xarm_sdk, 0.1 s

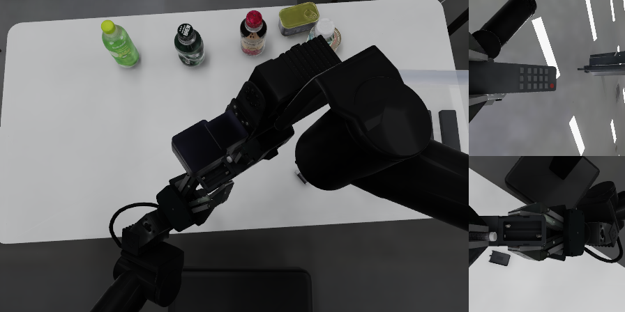R 421 0 314, -17 24 -96, 82 58 0, 10. L 385 39 279, 46 -68 57, 82 57 0, 38. Camera 304 1 853, 20 2 -98, 1 -100 -2
right.set_servo_cartesian([420.5, 0.1, 314.0, -180.0, -16.9, 125.3])
right.set_gripper_position(79)
left.set_servo_cartesian([385.2, 39.3, 278.8, 0.5, 55.1, -55.1])
left.set_gripper_position(301)

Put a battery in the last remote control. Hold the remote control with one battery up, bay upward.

right.set_servo_cartesian([416.1, 7.6, 316.6, -180.0, -16.8, 125.1])
right.set_gripper_position(0)
left.set_servo_cartesian([385.9, 39.9, 279.2, 0.4, 55.1, -55.1])
left.set_gripper_position(175)
